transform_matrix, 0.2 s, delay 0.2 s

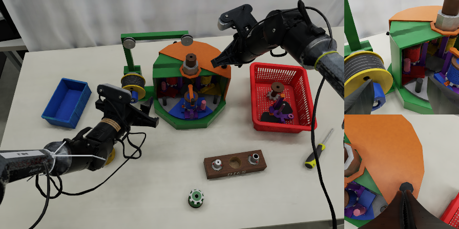R 466 -136 207, 45 26 -86, 47 -88 -2, 0. L 377 103 155, 85 -36 -38, -38 -93 3, 53. Camera -6 8 716, 51 1 -86, -1 -100 -2
right matrix: 0.761 0.467 0.450 0.466 0.392 -0.884 0.255 -0.136 0.517 -0.018 -0.856 0.207; gripper: 0.000
left matrix: 0.365 -0.375 0.852 0.377 -0.114 -0.926 -0.359 0.103 0.924 0.034 -0.381 0.155; gripper: 0.053

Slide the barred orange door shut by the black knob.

right matrix: 0.759 0.483 0.437 0.467 0.415 -0.876 0.246 -0.139 0.502 -0.005 -0.865 0.204
left matrix: 0.366 -0.374 0.852 0.377 -0.114 -0.927 -0.358 0.103 0.924 0.034 -0.381 0.155; gripper: 0.054
